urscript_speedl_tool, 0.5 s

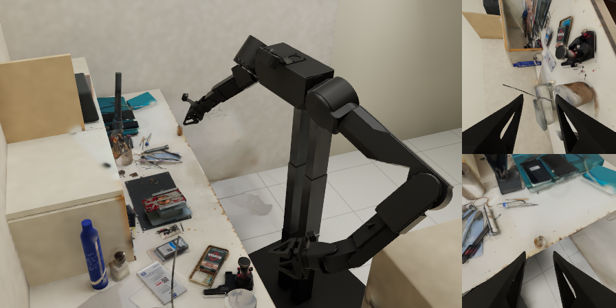R -212 1178 2002, -71 70 9, 12 0 99, 45. L 129 1046 991, -89 34 30, 32 94 -11, 54. Base. Camera 1261, 0 56 83, 100 0 0

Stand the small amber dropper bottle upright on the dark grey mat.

speedl(in_tool([-0.012, -0.010, 0.119, 0.04, 0.05, 0.01]), a=5) # right
rq_move(136) # right
speedl(in_tool([0.000, 0.000, 0.000, 0.00, 0.00, 0.00]), a=5) # left
rq_move(118) # left
set_base([0.000, 0.000, -0.003])
